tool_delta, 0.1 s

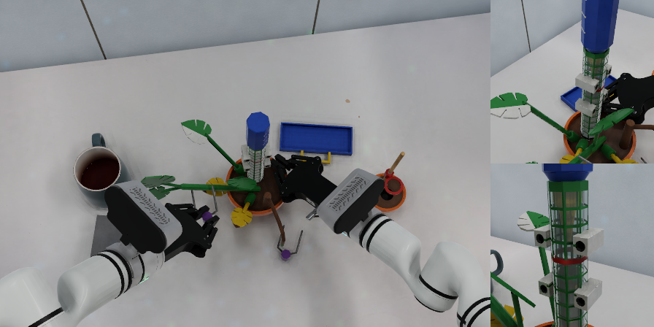R 54 965 367, -65 37 66, 71 0 70, 5. L -57 898 254, 51 68 53, 71 1 -70, 15. Camera 1030, 0 94 35, 100 0 0

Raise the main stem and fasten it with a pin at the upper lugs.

R500500500500500500495 L508493503500499500485
